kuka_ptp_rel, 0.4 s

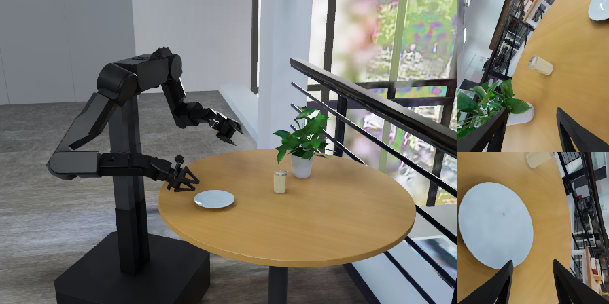R joints 20 38 10 -119 29 19 16, 330 -229 90, 85 31 -42, 50 -29 81, 45. L joints -4 -35 -17 122 -24 -25 -13, 370 149 163, 81 -52 -26, -46 -30 -83, 56. Camera 999 -1660 797, -33 88 -34, 94 35 0

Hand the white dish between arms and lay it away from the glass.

R: PTP_REL {A1 2.44, A2 6.08, A3 4.29, A4 -1.45, A5 11.91, A6 0.57, A7 -2.56}
R: GRIP(30.1)
L: PTP_REL {A1 4.68, A2 -5.43, A3 -5.67, A4 3.28, A5 -7.49, A6 -5.31, A7 4.55}
L: GRIP(43.6)
